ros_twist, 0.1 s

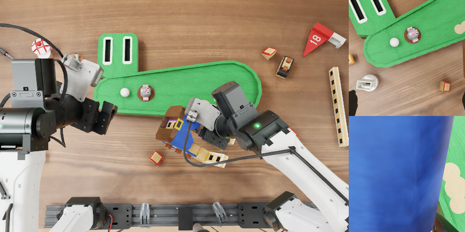R 232 -53 130, 23 42 -88, 91 -41 4, 43. L 252 204 277, 44 -28 -85, -41 -91 8, 98. Camera 32 22 907, 28 1 -96, -1 -100 -1

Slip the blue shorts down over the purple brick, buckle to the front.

right_twist: {linear: {x: -0.047, y: -0.087, z: -0.090}, angular: {x: -0.41, y: 0.27, z: -0.01}}
right_gripper: {position: 0.030}
left_twist: {linear: {x: 0.000, y: 0.000, z: 0.000}, angular: {x: 0.00, y: 0.00, z: 0.00}}
left_gripper: {position: 0.098}
